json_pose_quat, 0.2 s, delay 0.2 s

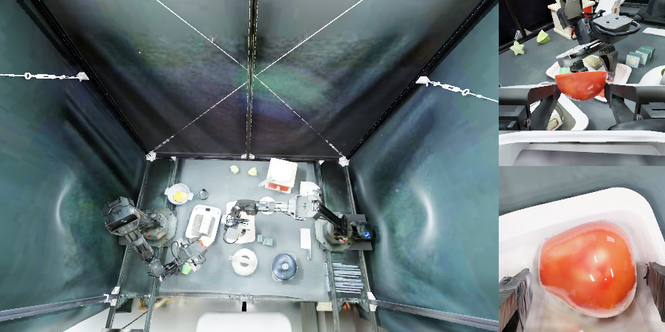R -23 56 17, -48 11 -87, 24 97 -1, 58. L -86 188 151, 63 -70 -33, -76 -64 -10, 46. Camera -218 7 1238, 44 -1 -90, 2 -100 2
{"right": {"position": [-0.023, 0.056, 0.017], "rotation": [0.251, -0.118, -0.960, -0.026], "gripper": 0.058}, "left": {"position": [-0.086, 0.188, 0.151], "rotation": [0.206, 0.725, -0.372, 0.541], "gripper": 0.046}}

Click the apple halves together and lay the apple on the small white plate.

{"right": {"position": [-0.030, 0.054, 0.013], "rotation": [0.251, -0.112, -0.961, -0.027], "gripper": 0.041}, "left": {"position": [-0.086, 0.187, 0.151], "rotation": [0.207, 0.725, -0.372, 0.541], "gripper": 0.040}}
